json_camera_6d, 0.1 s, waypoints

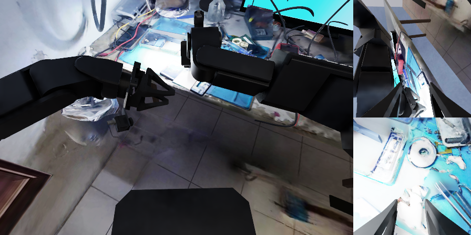R 65 -190 523, 3 -11 99, 100 -3 -3, 39. L -24 -51 378, 92 19 34, -39 43 81, 40. Base. Camera 374, 0 -51 -86
{"right": {"position": [0.065, -0.190, 0.523], "rotation": [-0.028, -0.994, -0.107, 0.999, -0.025, -0.029], "gripper": 0.039}, "left": {"position": [-0.024, -0.051, 0.378], "rotation": [-0.010, 0.883, -0.470, -0.394, 0.428, 0.813], "gripper": 0.040}, "base": [0.000, 0.000, 0.000]}

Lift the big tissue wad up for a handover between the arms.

{"right": {"position": [0.064, -0.193, 0.521], "rotation": [-0.032, -0.993, -0.112, 0.999, -0.029, -0.028], "gripper": 0.037}, "left": {"position": [-0.023, -0.051, 0.378], "rotation": [-0.009, 0.882, -0.471, -0.387, 0.432, 0.815], "gripper": 0.040}, "base": [0.000, 0.000, 0.000]}
